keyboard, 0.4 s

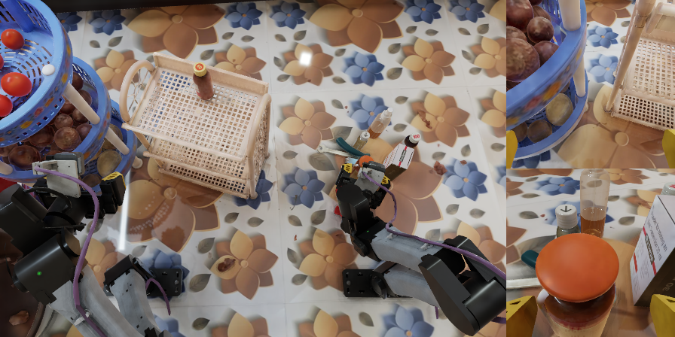R 301 912 309, 35 36 86, 93 -5 -36, 74. L -328 682 222, 3 56 83, 100 -2 -2, 93. Camera 987, 0 94 33, 100 0 0

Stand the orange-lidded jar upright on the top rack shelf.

R> d3 f9 w7
